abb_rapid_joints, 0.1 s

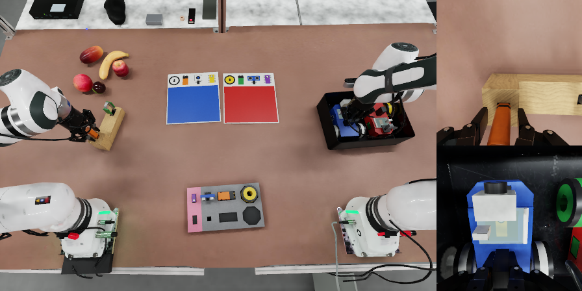R joints 0 4 0 -150 1 142 -4, 374 -524 74, -20 -1 -98, 6 -100 0, 19. L joints 7 -16 -3 -168 -14 150 -60, 317 544 102, -4 -11 -99, 97 -23 -1, 41. Camera -56 18 936, 36 1 -93, 0 -100 -2
T_ROB_R: MoveAbsJ [-0.3,3.9,-0.1,-150.0,1.1,142.2,-3.6], vmax, fine, tool0;
T_ROB_R: g_MoveTo 19.4;
T_ROB_L: MoveAbsJ [6.6,-16.0,-2.5,-168.4,-14.4,150.0,-59.6], vmax, fine, tool0;
T_ROB_L: g_MoveTo 41.4;

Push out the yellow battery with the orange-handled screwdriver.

T_ROB_R: MoveAbsJ [-0.3,3.2,-0.1,-149.9,1.1,141.6,-3.5], vmax, fine, tool0;
T_ROB_R: g_MoveTo 0.0;
T_ROB_L: g_MoveTo 41.9;
